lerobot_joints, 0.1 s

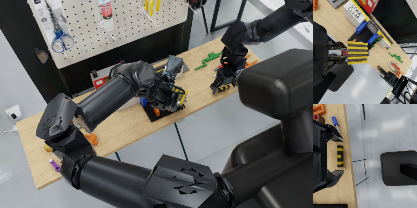R joints -100 -29 150 -80 20 -30 25, 443 -257 125, 1 0 -100, 6 100 0, 91. L joints -70 38 -78 -106 117 65 44, 393 45 258, 20 -30 -93, -76 -65 5, 20. Camera -75 335 1080, 50 -26 -83, -45 -89 0
{"right_j1.pos": -100.2, "right_j2.pos": -29.0, "right_j3.pos": 150.1, "right_j4.pos": -79.7, "right_j5.pos": 20.1, "right_j6.pos": -30.0, "right_j7.pos": 24.9, "right_grip.pos": 86, "left_j1.pos": -70.3, "left_j2.pos": 38.0, "left_j3.pos": -78.4, "left_j4.pos": -106.1, "left_j5.pos": 117.5, "left_j6.pos": 65.4, "left_j7.pos": 44.1, "left_grip.pos": 19}

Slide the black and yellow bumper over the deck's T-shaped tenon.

{"right_j1.pos": -98.6, "right_j2.pos": -28.3, "right_j3.pos": 150.1, "right_j4.pos": -78.2, "right_j5.pos": 20.5, "right_j6.pos": -29.7, "right_j7.pos": 24.0, "right_grip.pos": 86, "left_j1.pos": -70.3, "left_j2.pos": 38.0, "left_j3.pos": -78.4, "left_j4.pos": -106.1, "left_j5.pos": 117.5, "left_j6.pos": 65.4, "left_j7.pos": 44.1, "left_grip.pos": 0}
